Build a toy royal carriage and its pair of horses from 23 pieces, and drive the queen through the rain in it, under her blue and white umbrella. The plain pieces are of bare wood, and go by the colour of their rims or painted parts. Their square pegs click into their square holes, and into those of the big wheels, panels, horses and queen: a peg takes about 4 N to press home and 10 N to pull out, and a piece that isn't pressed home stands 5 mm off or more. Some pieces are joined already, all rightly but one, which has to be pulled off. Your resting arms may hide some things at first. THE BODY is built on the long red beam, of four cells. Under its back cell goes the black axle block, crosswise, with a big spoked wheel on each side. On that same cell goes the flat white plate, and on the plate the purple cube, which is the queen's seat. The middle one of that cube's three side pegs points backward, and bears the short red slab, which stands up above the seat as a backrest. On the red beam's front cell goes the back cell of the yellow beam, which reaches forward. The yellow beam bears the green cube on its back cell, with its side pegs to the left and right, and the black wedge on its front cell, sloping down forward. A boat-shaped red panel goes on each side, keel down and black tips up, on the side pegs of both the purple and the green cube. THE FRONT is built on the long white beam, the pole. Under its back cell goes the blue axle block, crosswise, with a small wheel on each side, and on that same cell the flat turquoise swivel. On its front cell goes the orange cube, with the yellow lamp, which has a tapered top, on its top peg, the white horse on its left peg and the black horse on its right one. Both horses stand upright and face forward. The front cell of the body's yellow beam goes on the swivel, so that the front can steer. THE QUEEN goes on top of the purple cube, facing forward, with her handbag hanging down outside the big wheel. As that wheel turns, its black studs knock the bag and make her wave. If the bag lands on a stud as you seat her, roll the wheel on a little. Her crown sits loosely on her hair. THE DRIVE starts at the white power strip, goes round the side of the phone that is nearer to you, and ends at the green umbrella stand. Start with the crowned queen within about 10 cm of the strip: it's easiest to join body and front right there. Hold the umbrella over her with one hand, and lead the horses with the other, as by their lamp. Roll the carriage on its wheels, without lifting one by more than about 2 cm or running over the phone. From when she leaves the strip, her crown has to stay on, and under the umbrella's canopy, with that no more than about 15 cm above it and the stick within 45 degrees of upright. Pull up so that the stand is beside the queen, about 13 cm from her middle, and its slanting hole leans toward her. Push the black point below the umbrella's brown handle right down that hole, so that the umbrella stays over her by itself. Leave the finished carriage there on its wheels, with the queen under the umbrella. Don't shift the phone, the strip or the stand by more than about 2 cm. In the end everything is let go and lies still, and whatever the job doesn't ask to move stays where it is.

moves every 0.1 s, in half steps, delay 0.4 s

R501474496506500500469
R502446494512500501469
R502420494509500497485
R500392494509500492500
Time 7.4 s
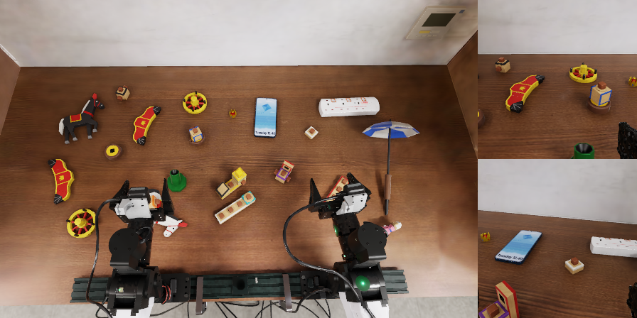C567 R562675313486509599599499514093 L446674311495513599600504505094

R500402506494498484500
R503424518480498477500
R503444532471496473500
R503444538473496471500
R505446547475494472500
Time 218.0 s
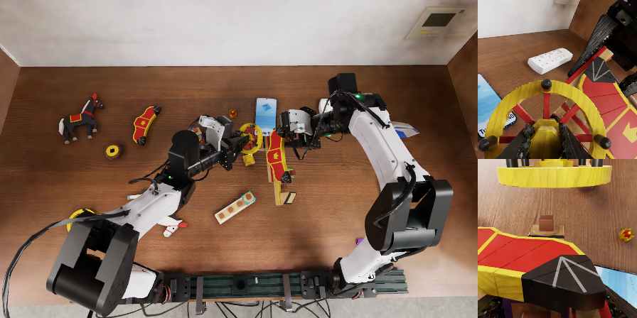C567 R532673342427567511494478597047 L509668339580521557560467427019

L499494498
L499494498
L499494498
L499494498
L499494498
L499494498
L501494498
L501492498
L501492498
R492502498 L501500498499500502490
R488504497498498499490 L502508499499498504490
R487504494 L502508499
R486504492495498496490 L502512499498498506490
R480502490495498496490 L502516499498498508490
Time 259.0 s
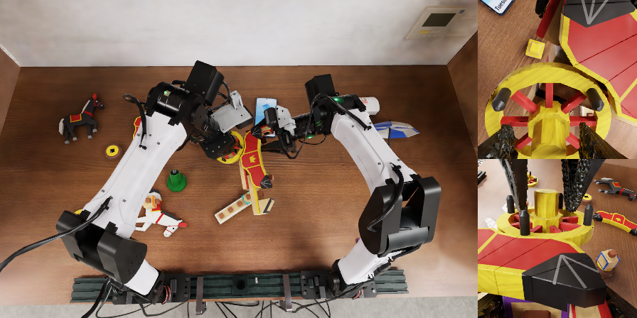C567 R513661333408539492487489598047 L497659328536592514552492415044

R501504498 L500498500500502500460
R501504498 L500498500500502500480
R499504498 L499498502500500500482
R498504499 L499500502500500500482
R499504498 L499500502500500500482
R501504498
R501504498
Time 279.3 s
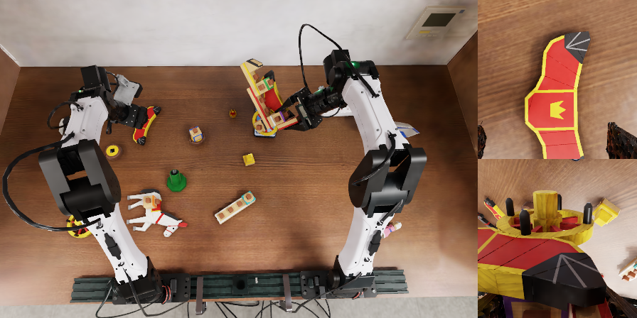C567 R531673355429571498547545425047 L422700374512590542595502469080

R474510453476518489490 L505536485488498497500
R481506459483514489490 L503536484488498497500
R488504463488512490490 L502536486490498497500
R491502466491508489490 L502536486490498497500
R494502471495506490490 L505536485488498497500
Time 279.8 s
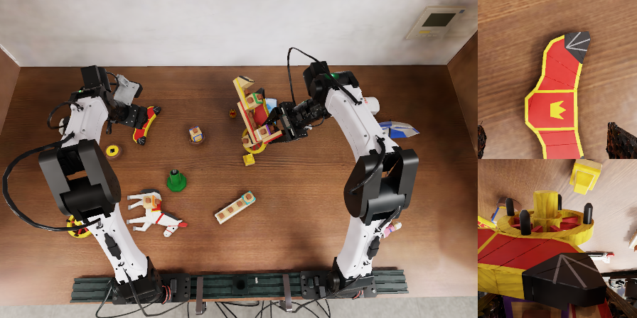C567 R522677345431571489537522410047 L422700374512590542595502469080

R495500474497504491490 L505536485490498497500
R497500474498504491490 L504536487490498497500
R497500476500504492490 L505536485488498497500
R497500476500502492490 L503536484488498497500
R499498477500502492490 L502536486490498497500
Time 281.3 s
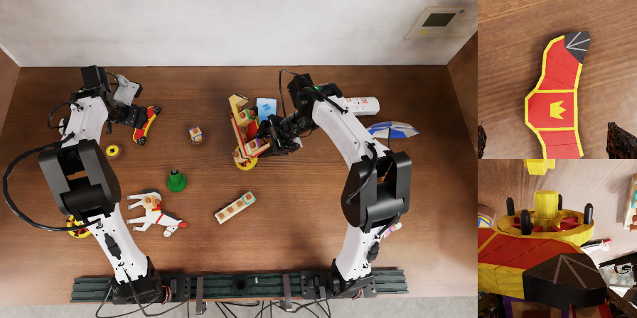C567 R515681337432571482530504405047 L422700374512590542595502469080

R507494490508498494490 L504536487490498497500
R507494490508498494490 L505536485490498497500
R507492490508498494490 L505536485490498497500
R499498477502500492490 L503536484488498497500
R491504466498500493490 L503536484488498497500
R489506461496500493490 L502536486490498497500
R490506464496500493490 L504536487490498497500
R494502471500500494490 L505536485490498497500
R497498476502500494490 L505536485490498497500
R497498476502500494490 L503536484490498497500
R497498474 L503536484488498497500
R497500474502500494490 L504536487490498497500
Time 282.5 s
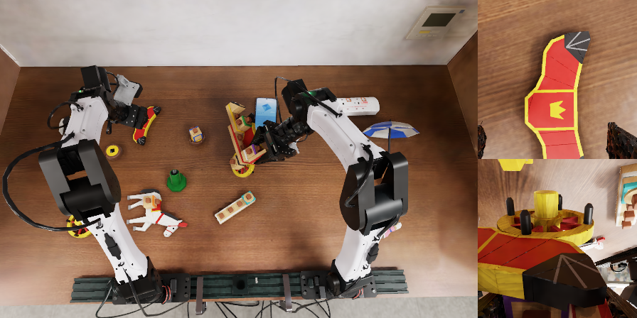C567 R513683333433571477530498405047 L422700374512590542595502469080

R499498477 L504536487490498497500
R501496482 L504536487490498497500
R505494485506500495490 L502536486490498497500
R506494487506500495490 L503536484490498497500
R505494489507500496490 L502536486490498497500
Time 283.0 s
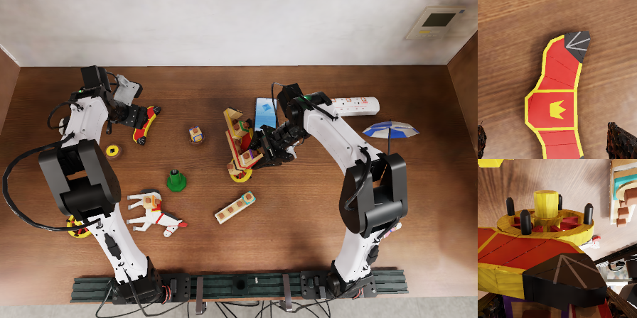C567 R511684330434571475529494405047 L422700374512590542595502469080

R505494489507498496490 L504536487490498497500
R505494489507498496490 L504536487490498497500
R505494489507498496490 L505536485490498497500
R505494489507498496490 L502536486490498497500
R505494489507498496490 L502536486490498497500
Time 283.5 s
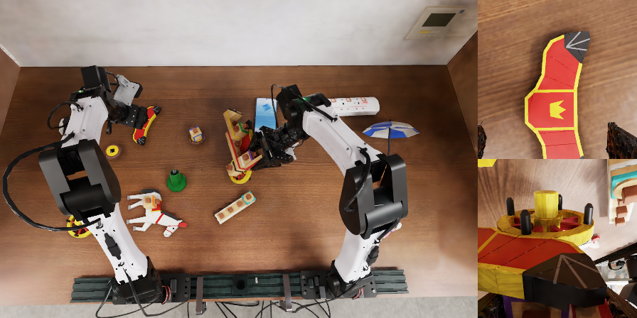C567 R511684329434571475529493404047 L422700374512590542595502469080

R505494489507498496490 L504536487490498497500
R505494491506498495490 L504536487490498497500
R505500497 L504536487490498497500
R504504499 L503536484490498497500
R504506499 L502536486490498497500
R504506499 L502534486490498497500
R504506499 L503530488490498497500
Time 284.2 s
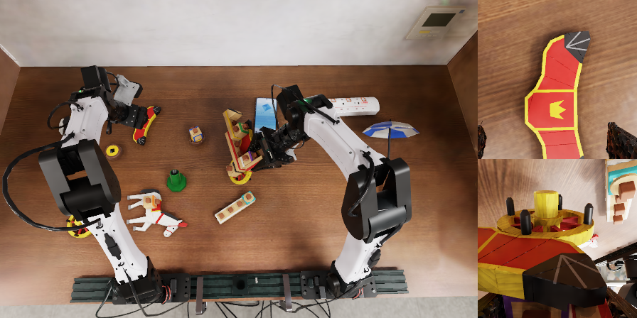C567 R511683328434571476529495404047 L422700374512590542595502469080

R504506499 L503528488492498498500
R504506499 L503528490492498498500
R502506499 L501528488492498498500
R502504499 L501528490492498498500
R502504499 L503528488492498498500
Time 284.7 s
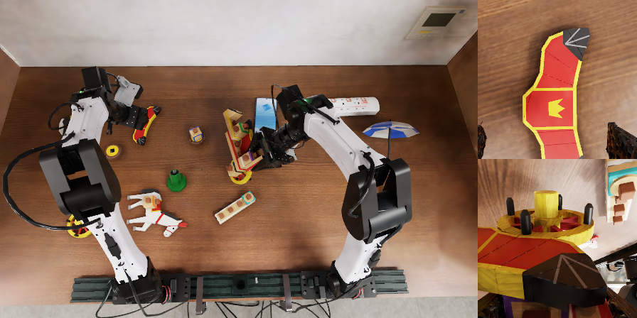C567 R511683328434572477529496404047 L422701373512590541595501469080

R502504499 L503528488492498498500
R502504499 L503528488492498498500
R501504498 L501528490492498498500
L501528488492498498500
L501524490492498500500
L502518492494498500500
L500518494
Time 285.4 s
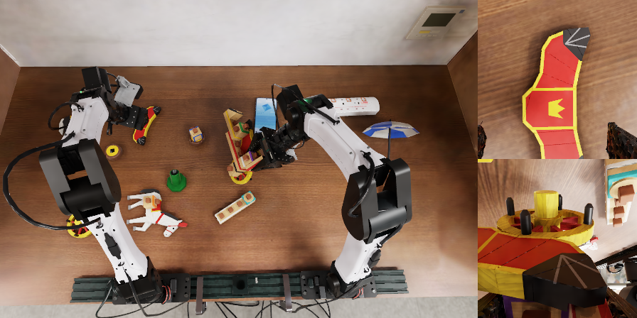C567 R511683328435572477529496404047 L422701373513590541595501469080

L498518493
L498518491
L498516493
L500516492
L500516494
L498516493
L498516493
L500516494
L500516494
L498516493
L498516493
L500516494
L500516494
L500516494
L498516493
L498516493
L500514494
L500512494
L500512494
L500510494
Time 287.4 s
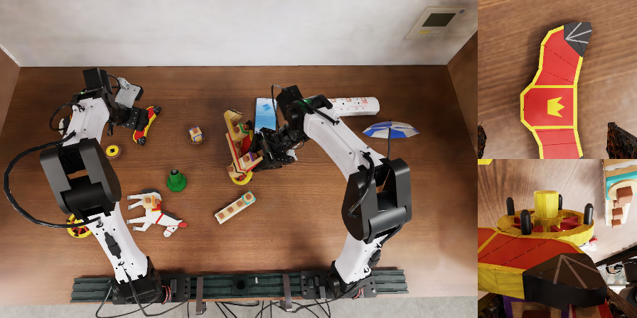C567 R511683328435573477529495405047 L422703373512591540595500470080

L500510494
L500512494
L500510494
L500510494
L500510494
L500510494
L500512494
L504526501
L507536506
L508540509
L510534509
L512526510
L514522510
L514520510
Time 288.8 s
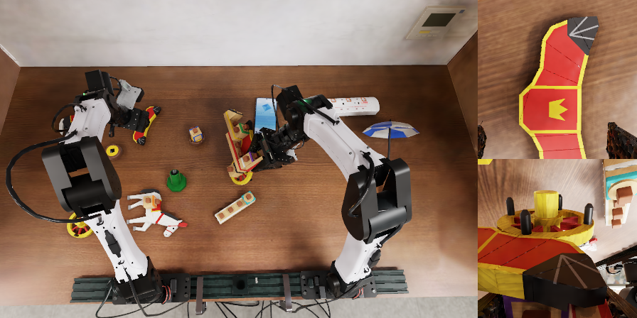C567 R511683328435573477529495405047 L422706373512592538596500471080

L512514508
L512514510502504501500
L511514512
L512516510
L513512506
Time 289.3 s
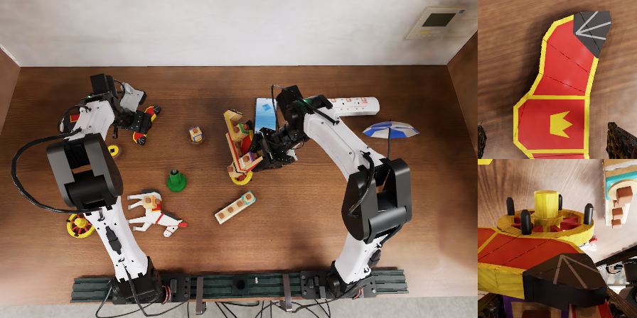C567 R511683328435573477529495405047 L422711374512592538596499471080

L513506506
L513502506
L513502506
L511502505
L511502505
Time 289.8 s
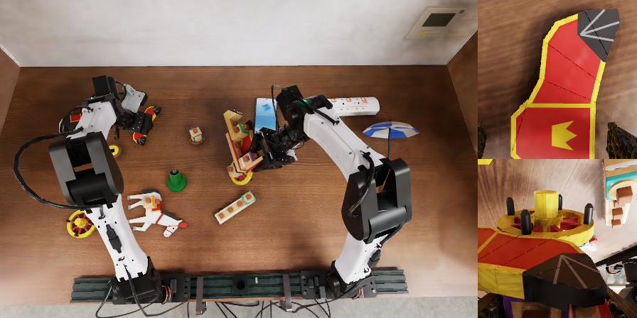C567 R511683328435573477529495405047 L422714375512592538596499471080

L511502505
L511502505
L511502505
L511502505
L510502503
L506502502
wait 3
L500500500500500500460
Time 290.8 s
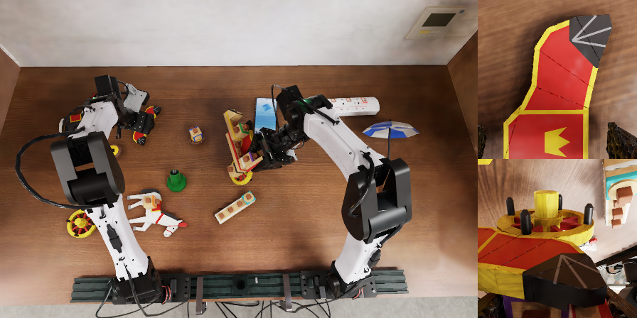C567 R511683328435573477529495405047 L423714376512592538595500470080

L500500500500500500460
L500500500500500500460
L500500500500500500460
L500500500500500500460
L500500500500500500460
hold
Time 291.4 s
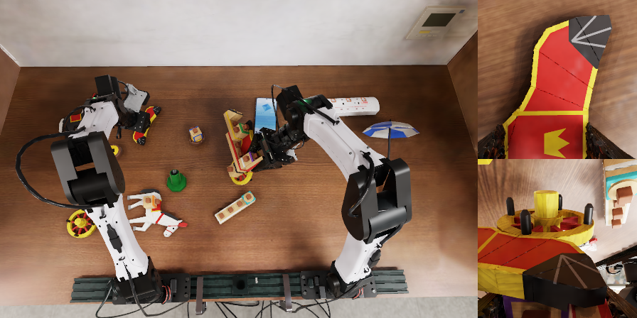C567 R511683328435573477529495405047 L423714376512592538595500470050

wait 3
L502474499504500499490
L502446499506498500490
L526410495508492494490
L552376493512486489490
L581350493518480482490
L562372502519482485490
L567382491516478480490
L576396475512474474490
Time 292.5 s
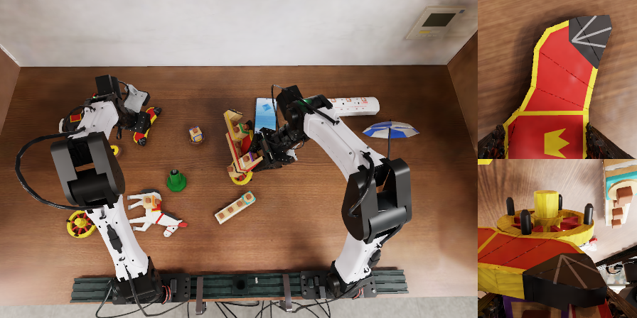C567 R511683328435573477529495405047 L425712374513592537596498472050

L598390464513470469490
L599384467516472467490
L586390469516474467490
L572406467513474469490
L547430476509480476490
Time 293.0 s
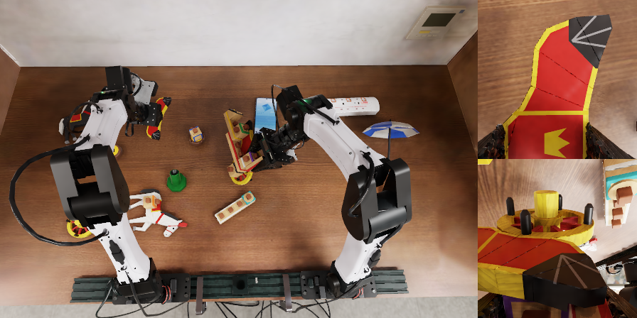C567 R511683328435573477529495405047 L440696371517589543598490482050

L550434473507482475490
L554432466508482473490
L567424457509480469490
L553428470511484476490
L549430467510484474490
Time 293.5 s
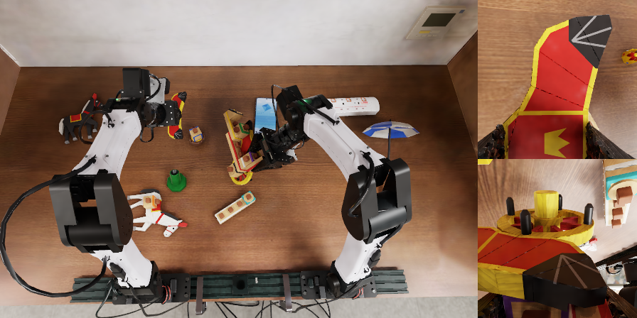C567 R511683328435573477529495405047 L456684366524584549597475495050

L552440459507484471490
L564440446505482468490
L549442462507486475490
L547444460506486473490
L548450456503484468490
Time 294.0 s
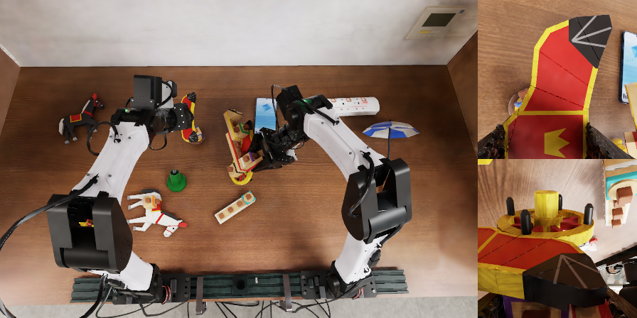C567 R511683328435573477529495405047 L467678359530579553593463504050

L558452444502484465490
L564452440501484463490
L561458441499484462490
L553464447498486466490
L536468463498488472490
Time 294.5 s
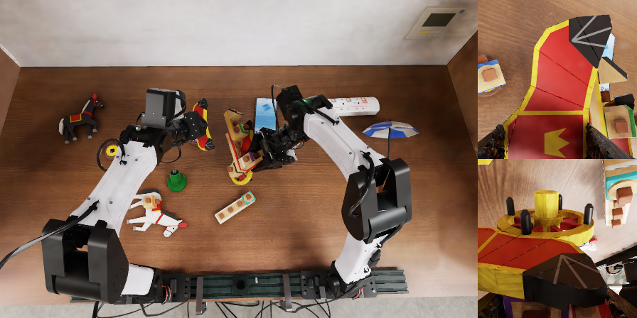C567 R511683328435573477529495405047 L478674350537575555585449511050

L530476476500490479490
L528482483503492482490
L525486485504494487490
L519484487503494488490
L511478491505494491490
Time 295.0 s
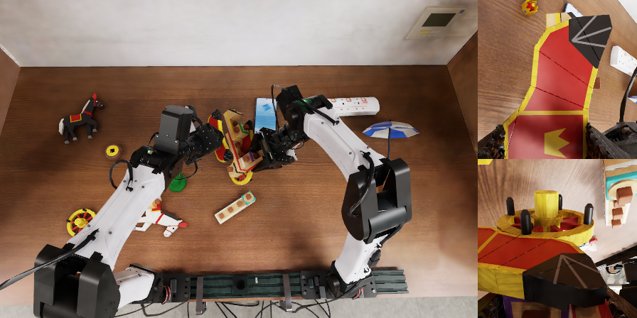C567 R511683328435573477529495405047 L489673341546569556574435519050

L507478496506494493490
L506478500507496496490
L507482504507496496490
L507486504507496498490
L503490503504496499490
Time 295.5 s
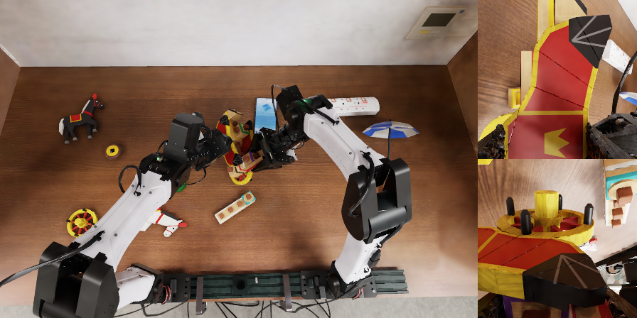C567 R511683328435573477529495405047 L495675338550567555569431522050

L499492502
L497492503
L497492503
L498490501
L498490501
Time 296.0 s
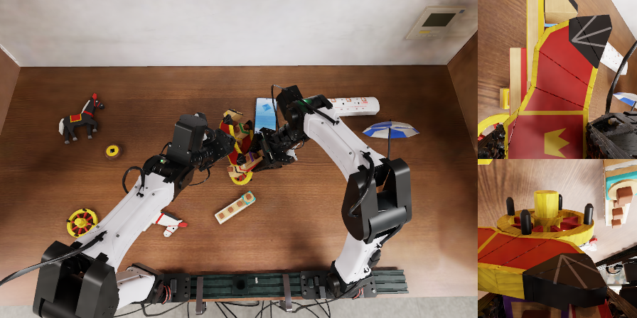C567 R511683328435573477529495405047 L497675338551565556568430521050

L498490501
L498490501
L498490501
L498490501
L498490501
L498490501
L498490501
L498490499
L498490499
R493500496 L497500497499500502490
